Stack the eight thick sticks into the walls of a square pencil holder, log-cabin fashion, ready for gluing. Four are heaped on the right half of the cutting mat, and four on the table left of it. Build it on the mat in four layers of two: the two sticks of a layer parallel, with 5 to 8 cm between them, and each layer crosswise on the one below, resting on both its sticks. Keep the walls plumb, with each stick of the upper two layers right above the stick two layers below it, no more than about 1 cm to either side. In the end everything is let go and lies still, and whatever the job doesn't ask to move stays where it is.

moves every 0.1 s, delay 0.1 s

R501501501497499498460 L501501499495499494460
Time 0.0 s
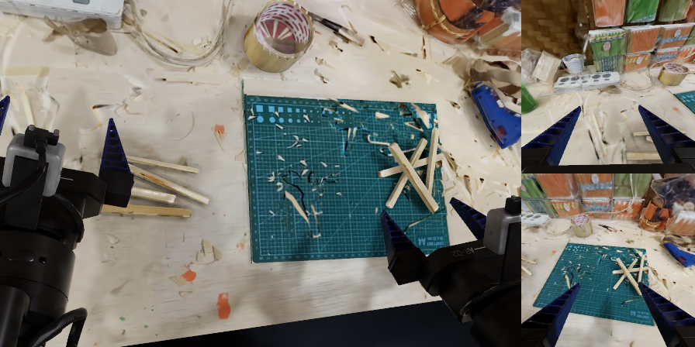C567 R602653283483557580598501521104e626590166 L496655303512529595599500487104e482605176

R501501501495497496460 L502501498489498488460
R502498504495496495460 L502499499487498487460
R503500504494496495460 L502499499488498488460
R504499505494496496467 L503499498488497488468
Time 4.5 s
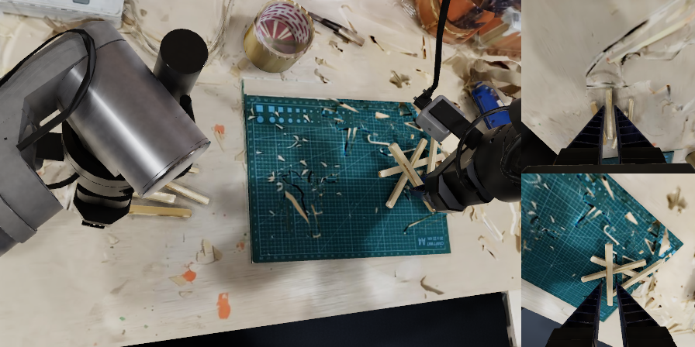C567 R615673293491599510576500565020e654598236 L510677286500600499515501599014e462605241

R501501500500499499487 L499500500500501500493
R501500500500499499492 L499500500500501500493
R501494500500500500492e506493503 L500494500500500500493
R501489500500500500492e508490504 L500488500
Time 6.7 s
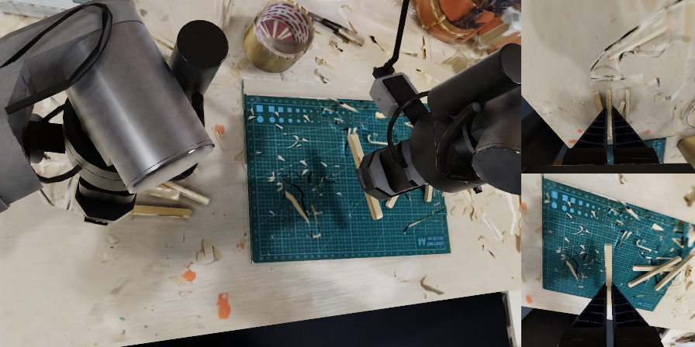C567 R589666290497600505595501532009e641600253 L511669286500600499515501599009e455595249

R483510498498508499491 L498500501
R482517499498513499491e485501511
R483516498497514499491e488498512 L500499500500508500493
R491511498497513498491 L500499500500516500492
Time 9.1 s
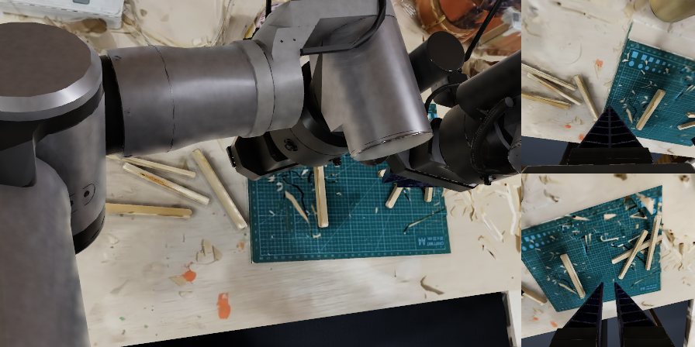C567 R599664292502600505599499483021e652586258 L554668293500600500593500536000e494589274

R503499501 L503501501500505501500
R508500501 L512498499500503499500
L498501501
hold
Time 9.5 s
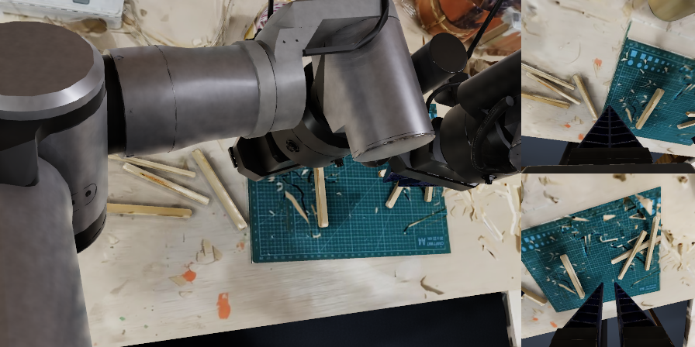C567 R600663292502600505598499483021e652586258 L555668293500600500594500534000e493589274

hold
L488501497500495500523
L478502494500491500523
L477503492500490500517
L481503492500490499500
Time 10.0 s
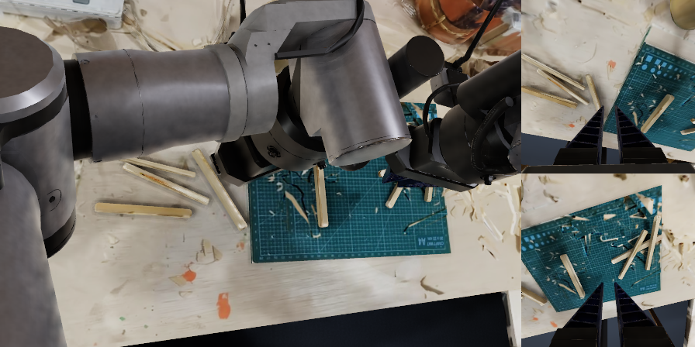C567 R599664292502600505598499483021e652586258 L549669291500600500590500543022e488590273

L485505493500490499500
L488507495500490500500
L495512497500495500500
L499518499
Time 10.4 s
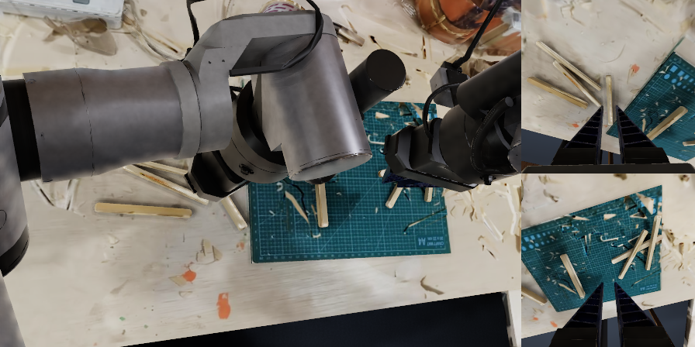C567 R599664292502600505598499483021e652586258 L543672289500600500583500555024e482592270

L501516499
L501511498
L501505500500500499477
L501502499499500499477
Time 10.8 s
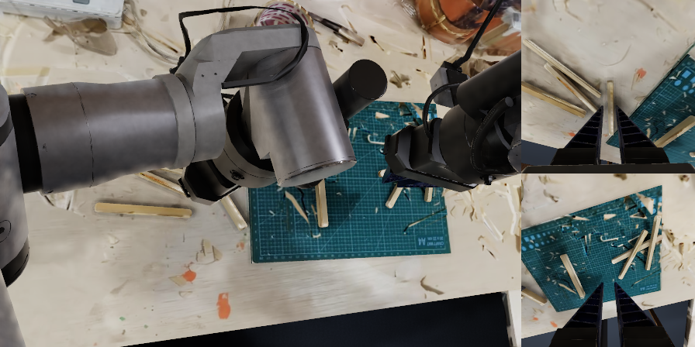C567 R599664292502600505598499483021e652586258 L543677289500600500583500556018e482594269

L501500500500500500489
L501499500500500500493
L501493500500500500493
L501487500500500500493
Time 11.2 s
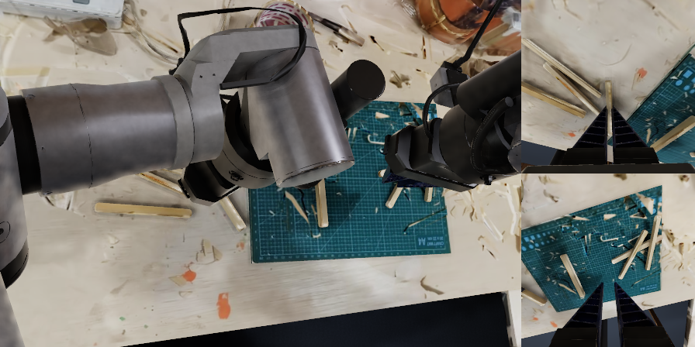C567 R599664292502600505598499483021e652586258 L543677288500600500583500556009e482594269

L502479501
L501475501
L502483501
L501494501
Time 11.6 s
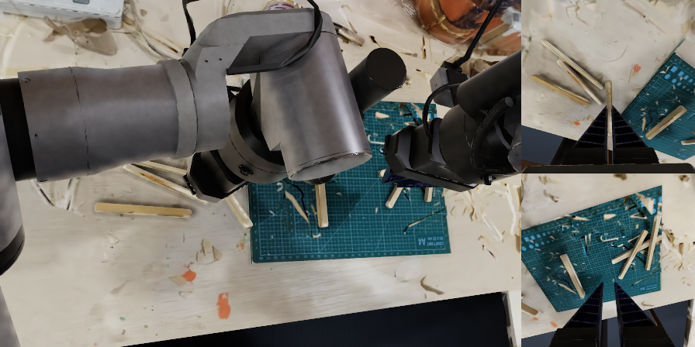C567 R599664292502600505598499483021e652586258 L543669288500600500583501556009e481592270

hold
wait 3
L510499501500508499493
L520498502500515498493
L531499503501517498493
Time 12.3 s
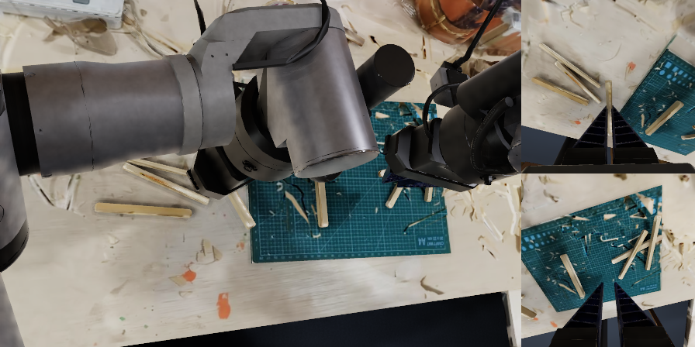C567 R599664292502600505598499483021e652586258 L545668289501600500587500549009e483591271

L534500505501516499493
L525500503500510499493
L518504503500511499493
L520509503501515499493
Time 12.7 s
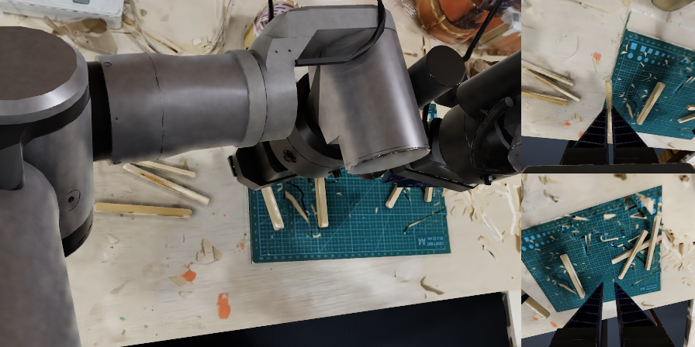C567 R599664292502600505598499483021e652586258 L556668290503600500595497530009e493590274

L519510501501517498493
L512510502501517498493
L505511501500509500493
L503512500
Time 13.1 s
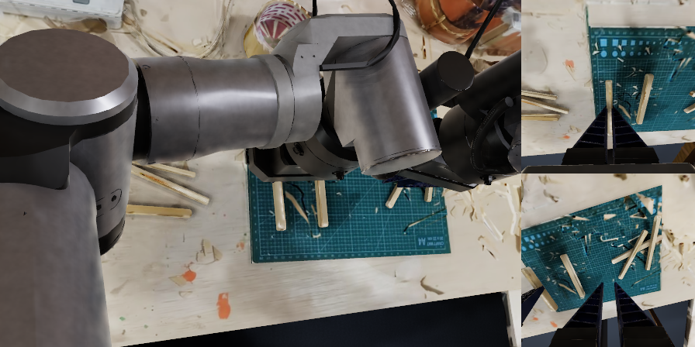C567 R599664292502600505598499483021e652586258 L562672291505600500600495508009e498590274

L500510500
L500507500
L501503500500501499515
L501500499500501499515e499495503
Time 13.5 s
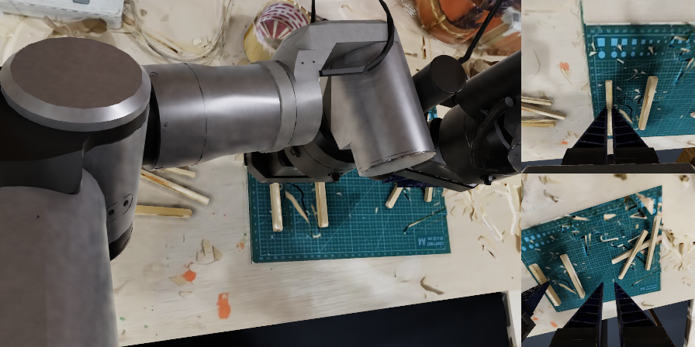C567 R599664292502600505598499483021e652586258 L562675291505600500600495507010e499590274

L500491500500500500512e498491506
L500482501
L496480500501492500500
L491481500500484500500
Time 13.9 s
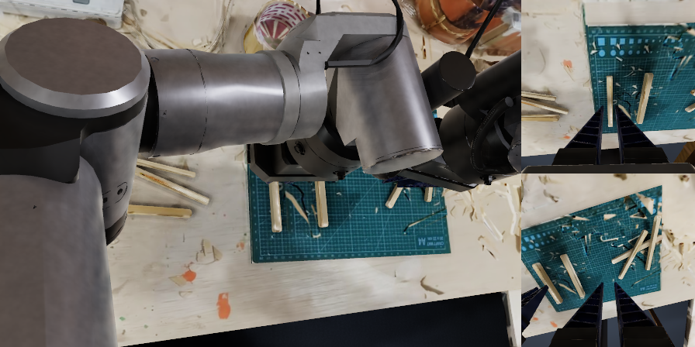C567 R599664292502600505598499483021e652586258 L562671291505600500599495510023e498588275

L484485498500482501500
L480487497500482501500
L477491496500482501500
L476493497500482500500
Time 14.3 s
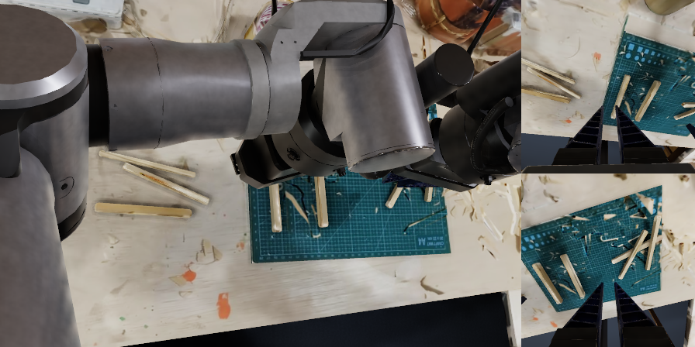C567 R599664292502600505598499483021e652586258 L555665290503600501593497536023e490587275

L476497496500482500500
L475499496500481501500
L476500495499481501500
L477500497500483500500
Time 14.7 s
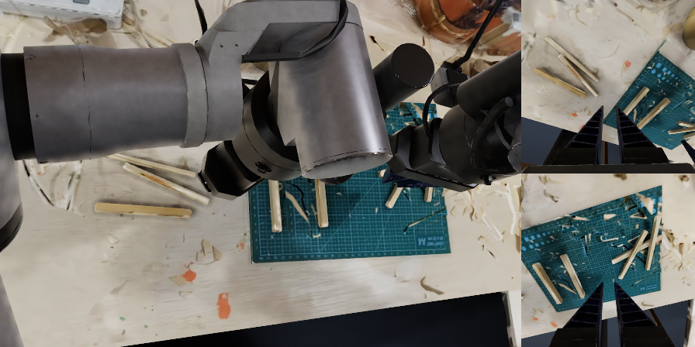C567 R599664292502600505598499483021e652586258 L544664289501600501579498561023e480588272

L486500498500490500500
L489500497500491500500
L489499498500489500500e489495499
L487500498500490501500e489494499
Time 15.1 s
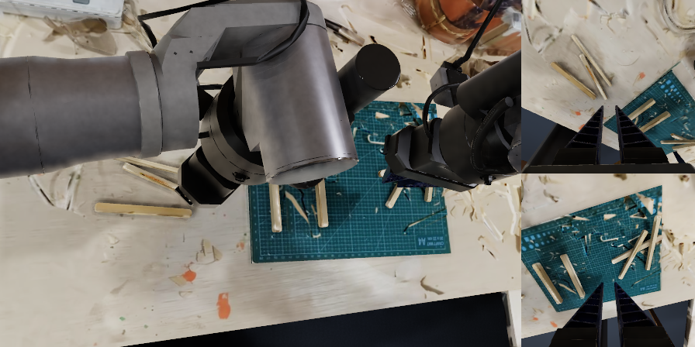C567 R599664292502600505598499483021e652586258 L538664287501600501566499575023e474589270

L493500499500493501500
L494501499500493500500
L493501499500490500500
L493500499500489500500
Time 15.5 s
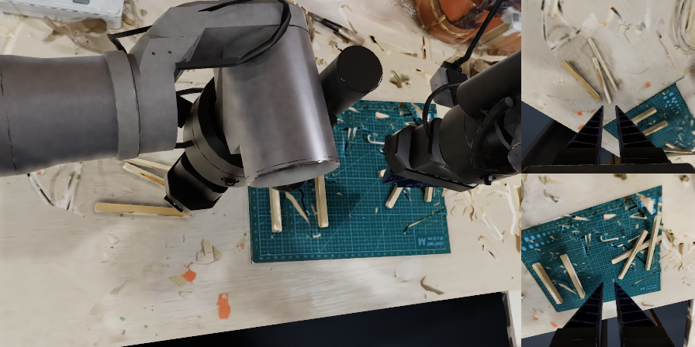C567 R599664292502600505598499483021e652586258 L534664287500600501556499583023e470588269

L495500499500492500500
L495500500500488501500
L495500500500483501500e497498500
L498500500500490500500e498497501
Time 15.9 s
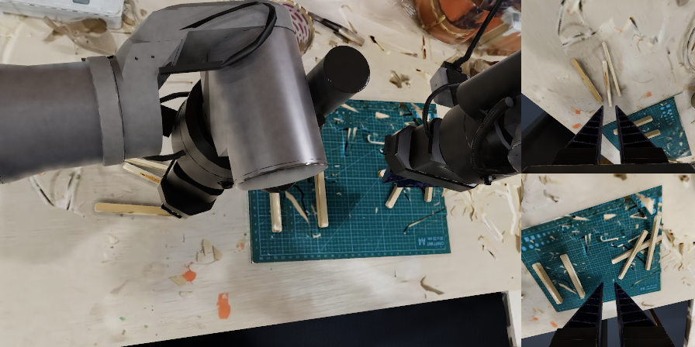C567 R599664292502600505598499483021e652586258 L531664287499600501540500592023e468588267

hold
hold
hold
R509501501501507500500 L503501499499500498500
R518502501503513499500 L504503498498499496500
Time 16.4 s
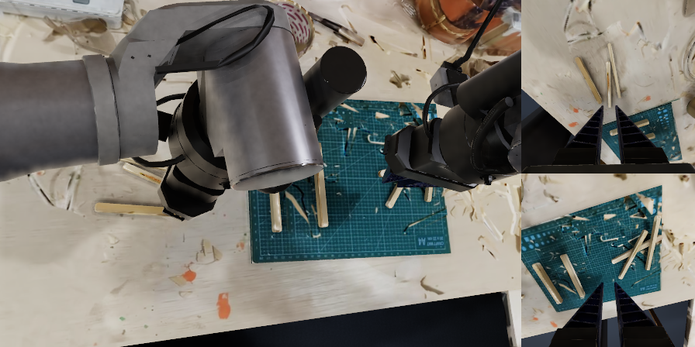C567 R600664292502600505598499481021e653586257 L531664286499600500535500593023e468588267

R523505502504516498500 L503508499498499495500
R519508501503516499500 L503511499498499495500
R516511501503516499500 L502515499497499495500
R513514501504516499500 L501519499497499495500
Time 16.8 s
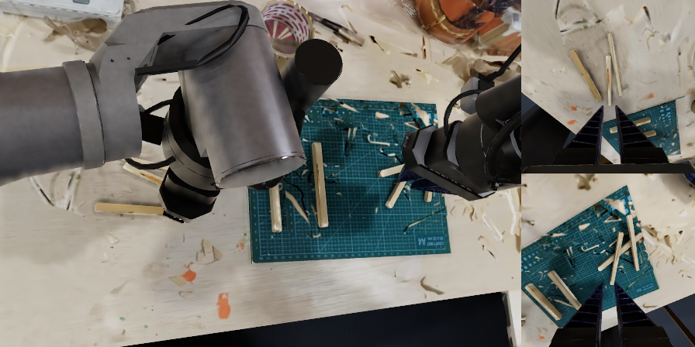C567 R607666293505599510591500460021e656586253 L533667286507600498535500594023e466589265

R507518499502509499500 L499521500499498497500
R503521499 L498522500
R501517499 L499517499
R502512499 L500511499
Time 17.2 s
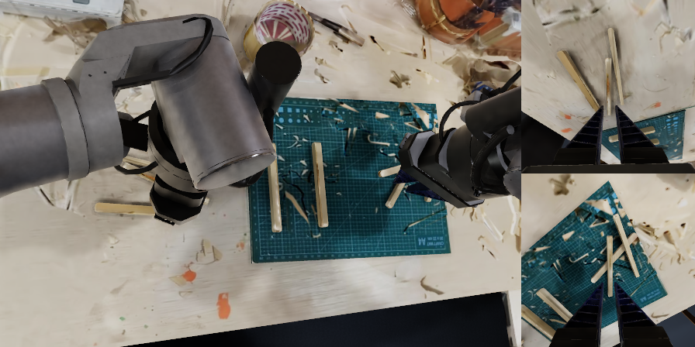C567 R609673293507599512587500450021e656589250 L533675286511599496534500594023e465592262

R501506499500500500478 L501505500500500500478
R501502499500500500478 L500503499500500500478
R501500500500500500490 L500501500500500500490
R501500500500500500493 L500501499500500500495
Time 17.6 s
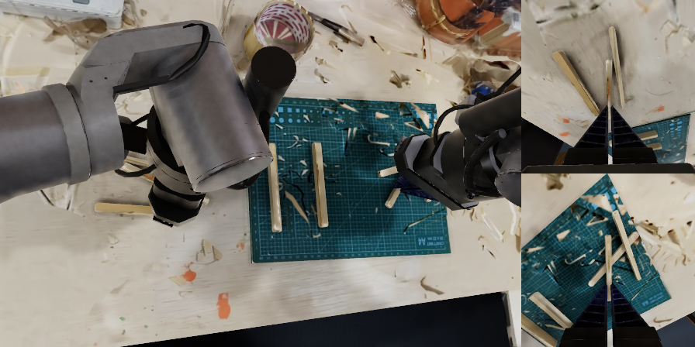C567 R610675293506599512587500450008e656590249 L533677286510599496534500594007e466593262

R501494500500500500493 L500495499500500500495
R501488500499500500493 L500489499500500500495
R501478501 L500480501
R501471502 L500475502
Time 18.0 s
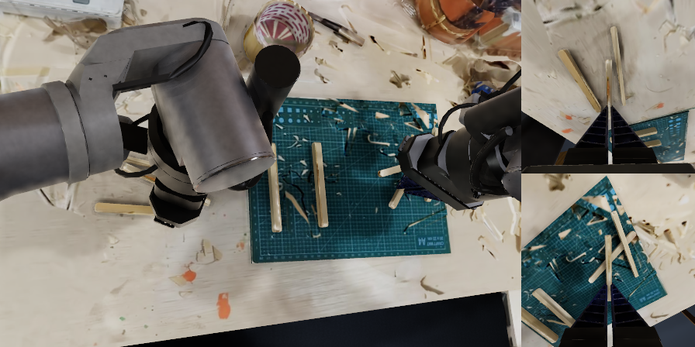C567 R610672292506599511587500450008e656588249 L533674285510599496534500594007e465592262

R500481502 L501484502
R500493502 L500495501
hold
hold
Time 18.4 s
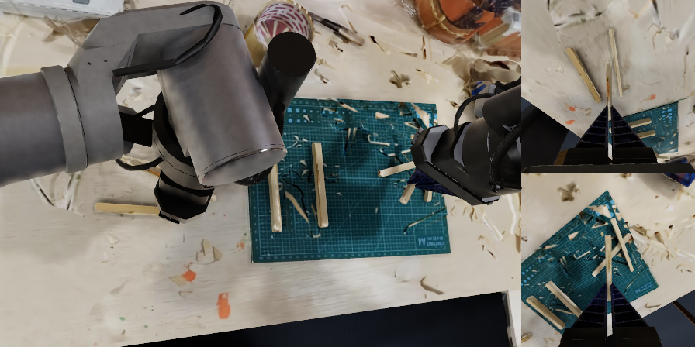C567 R610666293506599511587500450008e657586251 L533668286511599496534500594007e464590263

R492498502500509501493
R483497503499517502493
R472498506499517503493
R467498507499517502493
R476498506500511501493
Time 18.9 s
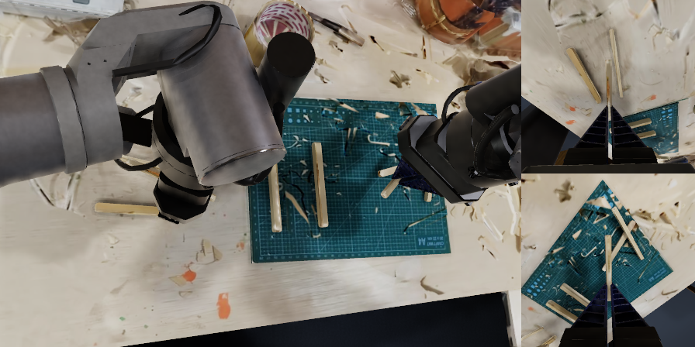C567 R601666294506600508574501432008e652590254 L533669285511599496534500594007e464590263

R477499506499510501493
R471500506499514501493e480502518
R471500505500511502493e484498518
R473500505499510501493
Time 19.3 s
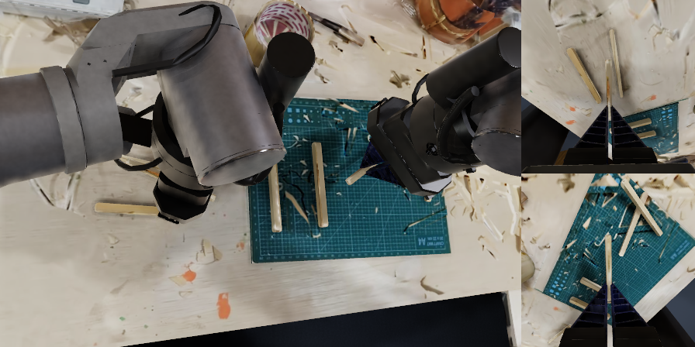C567 R590665296505600506560502420008e643593259 L533669285511599496534500594007e464590263

R469500505498514502493
R472500505499512502493
R474500506499513501493
R468500507499516502493e477498515
